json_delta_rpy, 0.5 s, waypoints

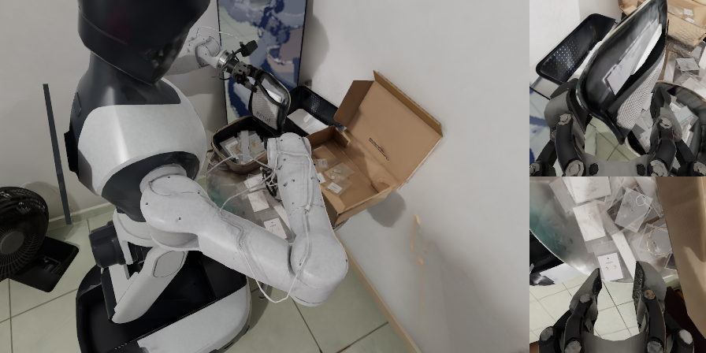R 326 -92 178, 11 30 -95, 94 -34 0, 39. L 460 338 219, 58 -75 -33, -77 -63 9, 76. Camera 13 -621 1032, 26 54 -80, 90 -44 0

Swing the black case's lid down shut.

{"right": {"position": {"x": 0.2, "y": -0.1, "z": -0.1}, "rotation": {"roll": 0.0, "pitch": 0.1, "yaw": 0.0}, "grip": 0.34}, "left": {"position": {"x": -64.1, "y": -10.6, "z": -5.7}, "rotation": {"roll": 8.3, "pitch": -8.5, "yaw": -7.3}, "grip": 0.62}}
